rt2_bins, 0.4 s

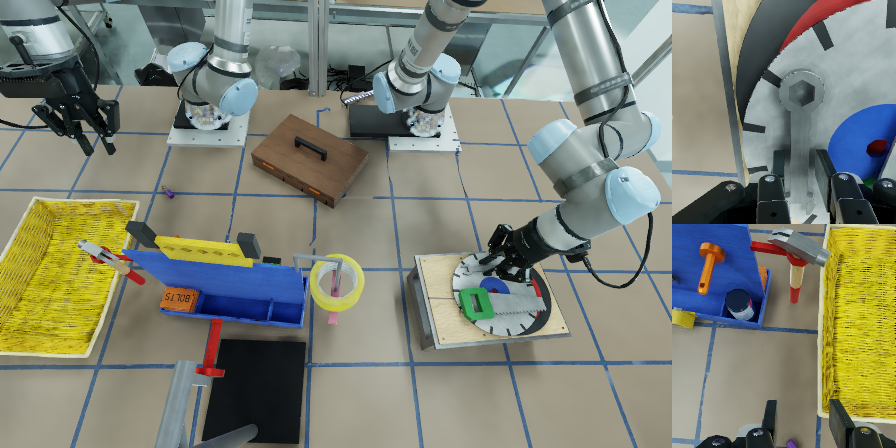R 420 -427 314, 34 3 -94, 9 -100 0, 39. L 600 399 155, 2 -24 -97, 100 8 0, 25. Camera 860 13 813, -48 5 -87, 1 100 5

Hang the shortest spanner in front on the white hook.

0 128 128 128 128 128 128 142 128 128 131 128 128 128 255
